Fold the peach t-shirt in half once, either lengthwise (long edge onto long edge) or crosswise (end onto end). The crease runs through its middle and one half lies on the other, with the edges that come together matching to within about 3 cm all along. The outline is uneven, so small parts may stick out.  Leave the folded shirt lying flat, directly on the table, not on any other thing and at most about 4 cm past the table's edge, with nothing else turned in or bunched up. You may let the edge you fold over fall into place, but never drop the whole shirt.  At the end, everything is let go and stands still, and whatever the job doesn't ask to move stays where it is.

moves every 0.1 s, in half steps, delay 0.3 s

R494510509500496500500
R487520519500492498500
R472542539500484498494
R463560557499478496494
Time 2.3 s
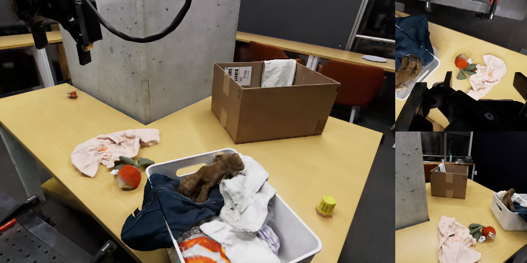C531 R443533363489598516407485534089e382452254

R447584580497470494490
R438602596497464494495
R431614606497460494490
R430620610497458494494
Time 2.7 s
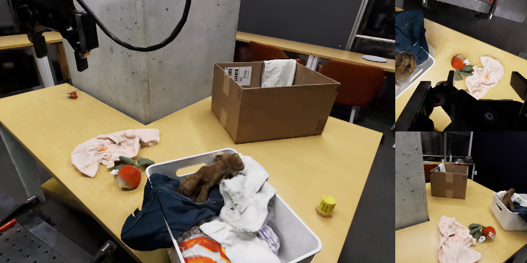C531 R439538367490598515405486527082e384451257

R432622610497458494488
R434622611497458494494
R437620615497458494488
R439620616497458494494
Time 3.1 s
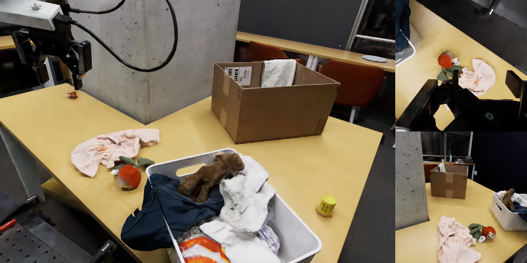C531 R428555381491599510401490508071e389450270

R444622618497456494489
R447626615497456492494
R451632614497456492488
R451636612497456492494
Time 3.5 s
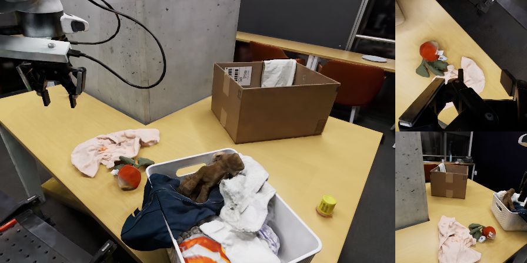C531 R416573395492599507401493488058e393453289

R452640610497456492488
R454644606497456492494
R459650601497456492491
R462656596499456492500
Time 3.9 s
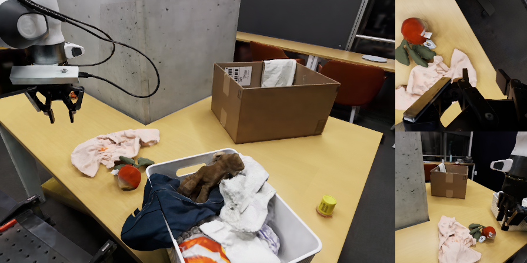C531 R407593408495600503406496467046e395461309

R470652584499462494500
R476648573499470496500
R488626559502480498500
R496608547502488498500
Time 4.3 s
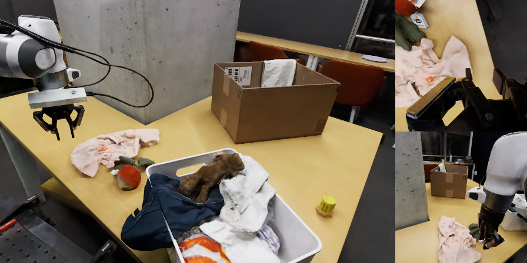C531 R399614419498600500414498448037e396475327

R503578538502492498500
R506554532502494498500
R507528527
R508510523
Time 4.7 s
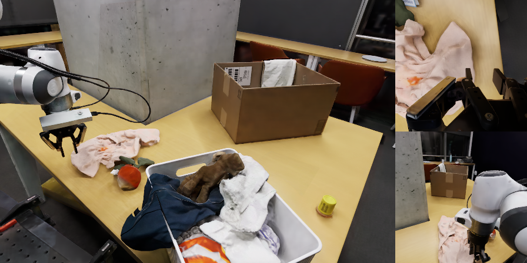C531 R396634424499600499419498441037e396489339

R508500521
R507496517
R509498515
R508500513
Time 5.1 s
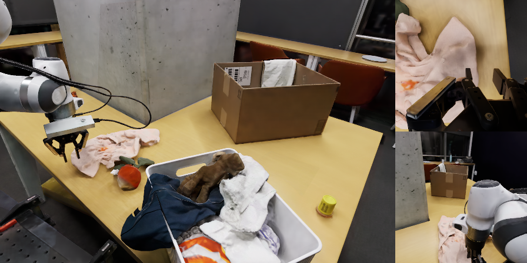C531 R395639426498600498420498440037e396494342

R506500509
R503502506
hold
hold
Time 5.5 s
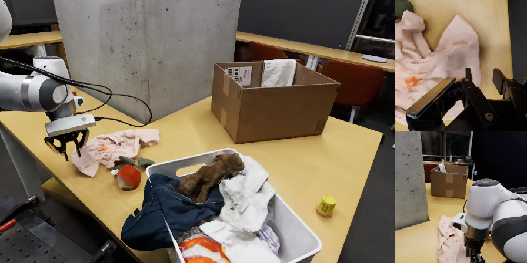C531 R396639427499600499420499439037e396494342

hold
R502512502
R505524503
R505542503
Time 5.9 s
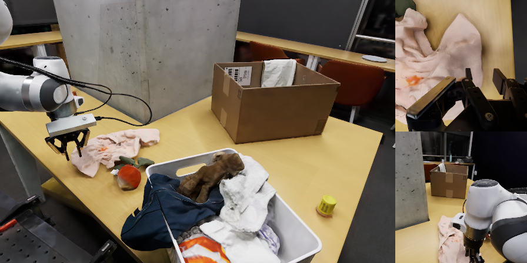C531 R396639428500600500421500439037e396495342

R503556504502498500500
R501556504
R499550504
R499534506
R499524506
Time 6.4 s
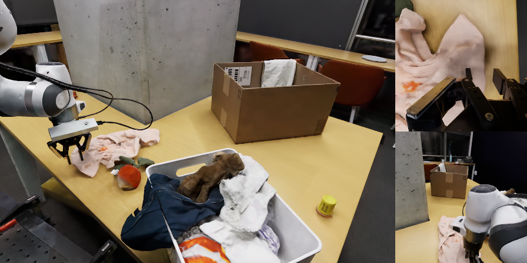C531 R397645428500600499421499438037e396498344

R499520504
R500516502
R500514502500500502463
R500514500500500502463
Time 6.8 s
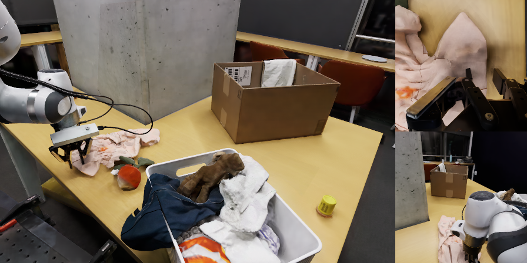C531 R397649428500600500422500438037e396501345

R498514500500500502467
R495516495500500502477
R495516495500502502487
R495512497500502502492
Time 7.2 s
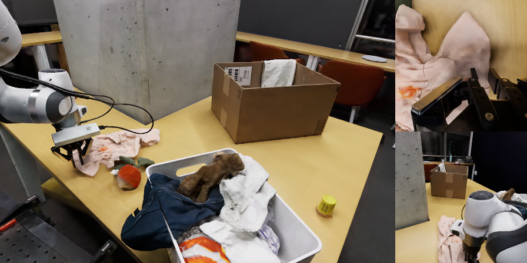C531 R398649429500600500422500438018e396502345

R497508496498502502492
R497506496498502502492
R497506496
R497506496
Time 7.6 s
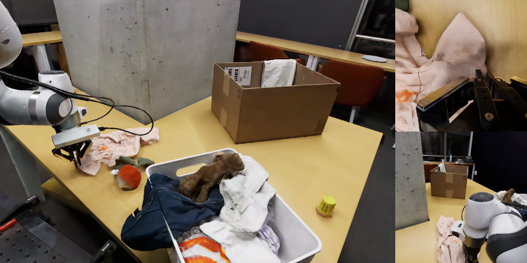C531 R397650429500600500422501438009e396502346

R497506496
R497506496
R497506496
R497506496
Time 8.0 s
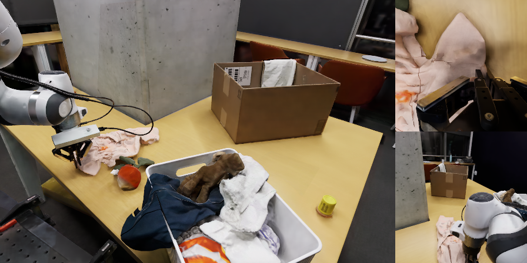C531 R397650429500600500422501438009e396502346

R497494496
R497482496
R500460498
R502438500
R504426499
R506420497
R503430491
R501444486
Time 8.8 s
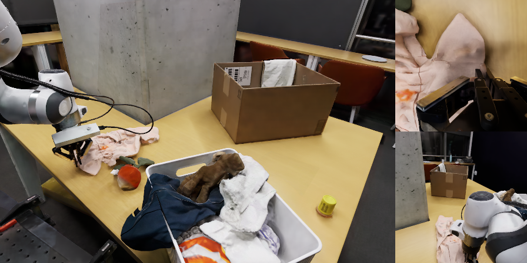C531 R398648430500600501422501438009e396502345

R499458482
R496466478
R496470478
R496470478
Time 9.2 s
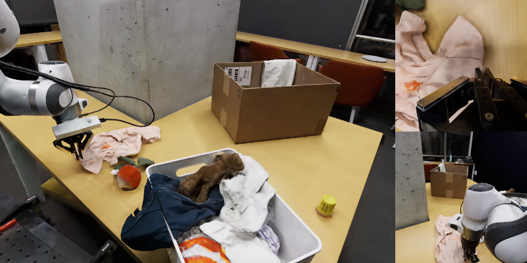C531 R399643432501600502422502438009e396499344

R497470480
R497474484
R496484491
R497494494
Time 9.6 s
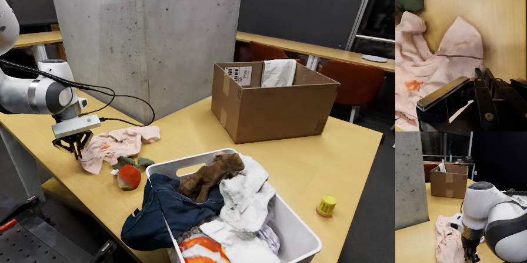C531 R398641431500600501422501438009e396498343

R498502498
R498506502
R501506504
R501506506
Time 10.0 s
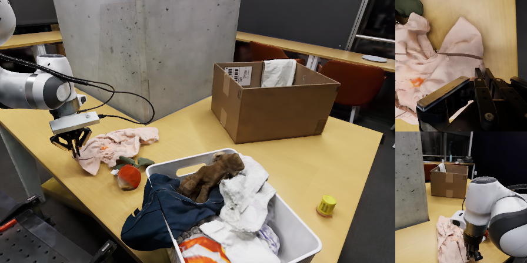C531 R398638429499600500421499438009e397494342

R501506506
R501506506
R501506506
R501506506
R501506506
R501506506
R501504508
R501504508
R502502510
R501502508
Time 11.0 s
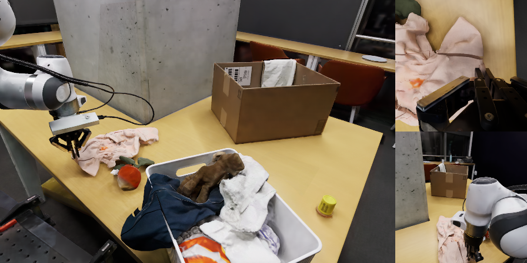C531 R398638428499600499421499438009e397494342

R501500508
R501500504
R505480507
R510460508
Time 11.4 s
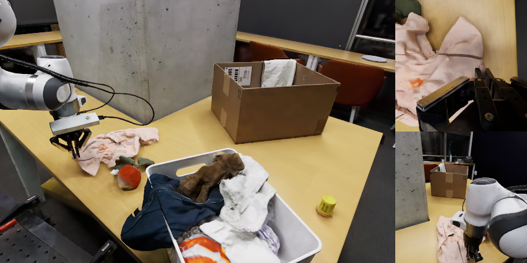C531 R398639429499600499421499438009e397495342

R523426516
R536398518
R558370528
R571352536
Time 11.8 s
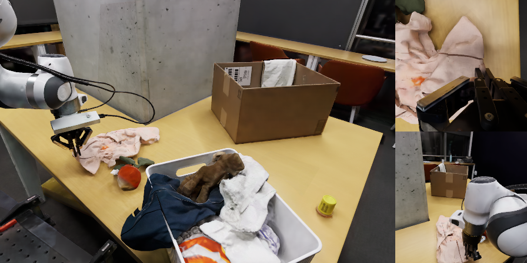C531 R399637431499600501421500438009e397494342

R588358549
R598374558
R608404570
R616430581
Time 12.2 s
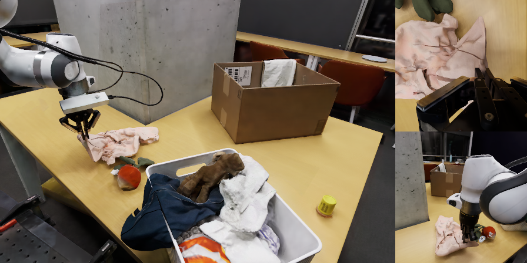C531 R407621439500600502421501438009e399490339

R622466594498500500492
R626494606500500498492
R627530611514500485492
R628550615526500475492
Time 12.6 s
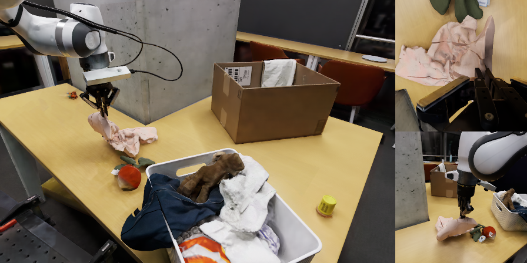C531 R424604449500600502421501438009e404492339

R623572610536500463492
R618584605543500456492
R602594592546500451492
R587600580550502449492
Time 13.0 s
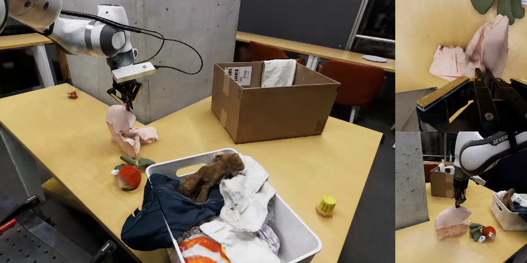C531 R443606464506599510422511439009e409508345

R562592562547502453492
R541580550545502455492
R525554538538502463492
R516534534533502468492
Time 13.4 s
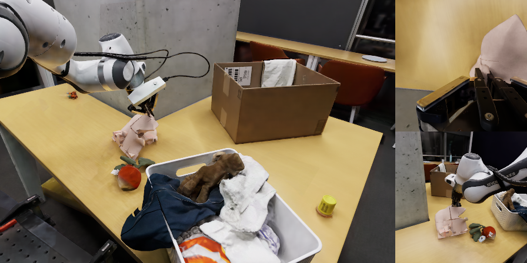C531 R460621476528590534428543445009e410524348

R509520527523500480492
R508516523516500487492
R507508517511500492492
R508500513507502495492
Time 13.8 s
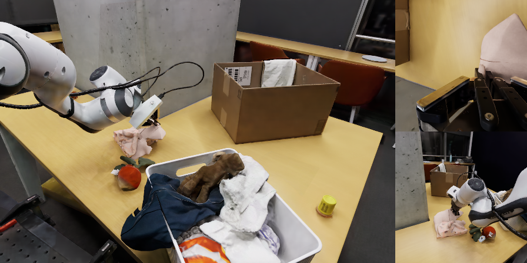C531 R464631480543576549437564455009e406537349

R508498509505502495492
R507496507
R507498505
R507498503
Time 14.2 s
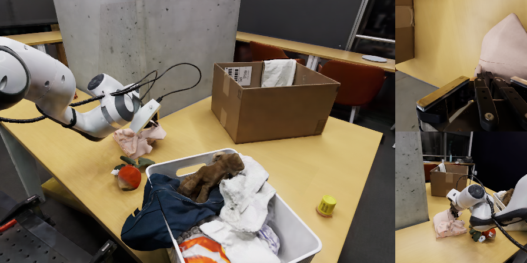C531 R464633482545572552440568457009e405542349

R504498501
R504500499
hold
hold
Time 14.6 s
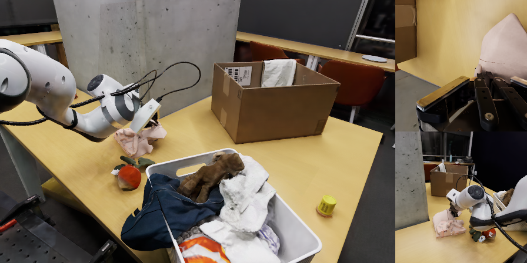C531 R465633483546571553441569458009e405543349

hold
hold
R502500498500500500523
R500500498500500500523
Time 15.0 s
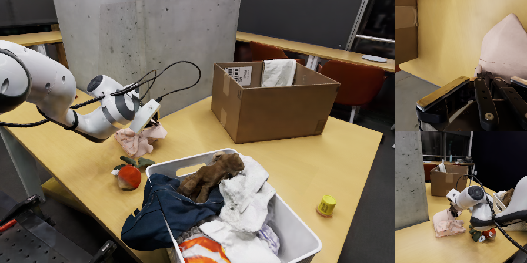C531 R465633483547571553441570459009e405544348

R500500498500500500521
R500500500500500502511
hold
hold
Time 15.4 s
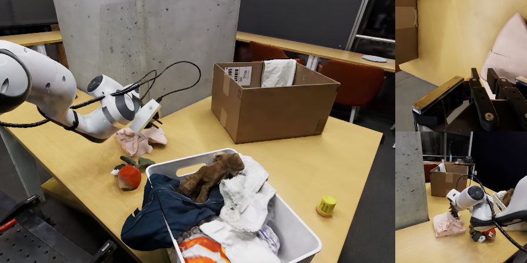C531 R465633483547571553441570459025e406544348

hold
hold
hold
hold
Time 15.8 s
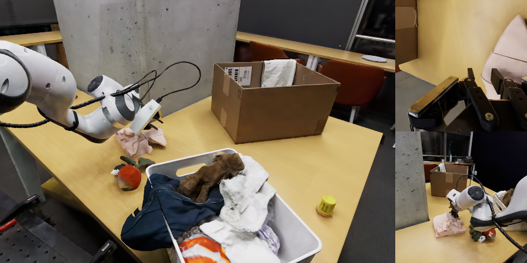C531 R465633482547571553441570459031e406544348

hold
hold
R495482495496500503506
R492466491493500505506
R485442472486500511515
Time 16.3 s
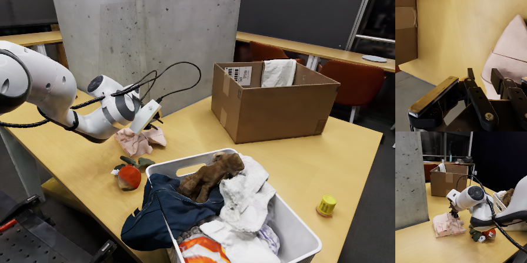C531 R465633482547571553441569460031e406544348

R479422453478500514511
R470410420471500519522
R459406396463498523514
R446412369460498525525
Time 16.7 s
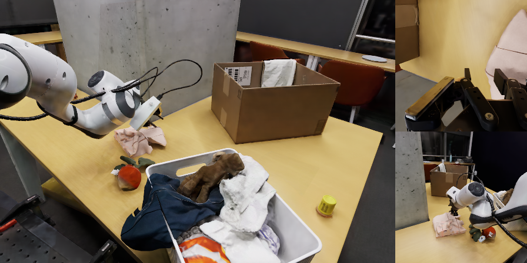C531 R465628483544572553438568460044e406538349

R439420350458496526515
R438436346462496525522
R443450350463496523514
R452468368471496519510
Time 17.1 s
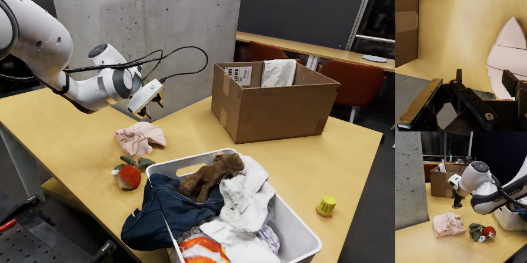C531 R463614476537581545432557454067e407517347

R462482387474498515500
R472496413482498511500
R480506434485500509500
R485510450489500506500
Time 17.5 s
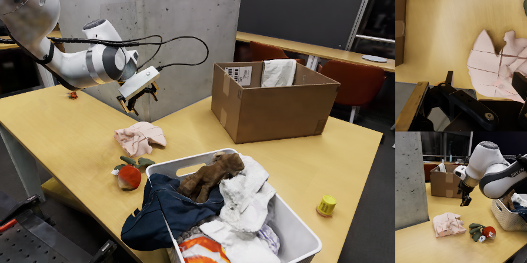C531 R457604463529589535428544447087e408497341

R490512457491500506500
R491510463491500504500
R494506465492500503500
R495502470494502503500
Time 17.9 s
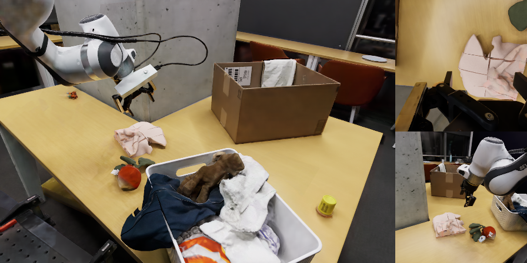C531 R455603458527591532427541445089e408492338

R496498478
R500498488
R501498494
hold
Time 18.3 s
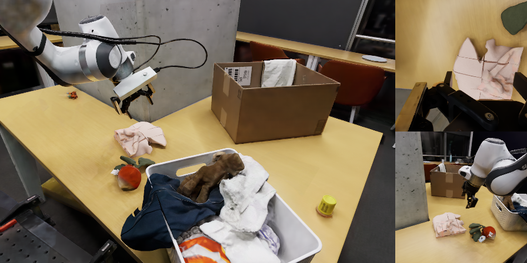C531 R454605455525592529427538444089e408491337

R503502504
R503504506
R503502506
R503502506
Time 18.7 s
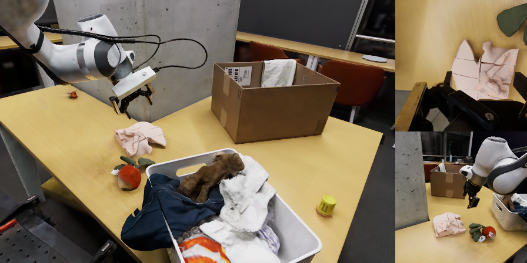C531 R454604453525593529426537444089e408489336

R503502506
R503502506
R501502506
R501502506
R499502506
R501502506
R501502506
R503504506
R503504506
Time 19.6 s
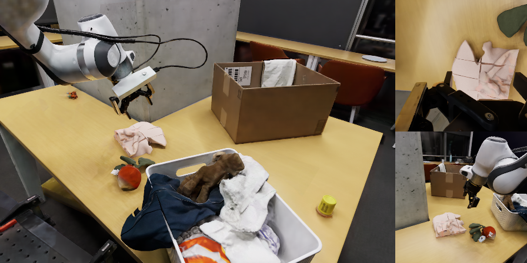C531 R454604453525593528426537444089e408489337

R501502506
R501502506
R501500504
hold
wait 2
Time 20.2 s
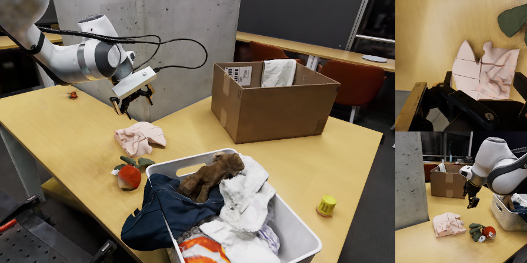C531 R454604453525592528426537444089e408490337

hold
hold
hold
hold
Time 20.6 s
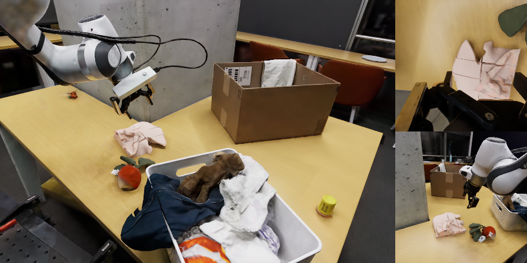C531 R454604454525592529426538444089e408490337

hold
hold
hold
hold
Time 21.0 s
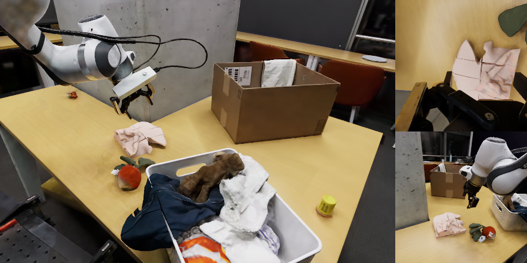C531 R454604454525592529426538444089e408490337

hold
hold
hold
hold
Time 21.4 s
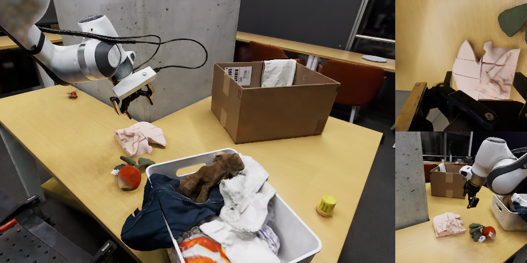C531 R454604454525592529426538444089e408490337

done
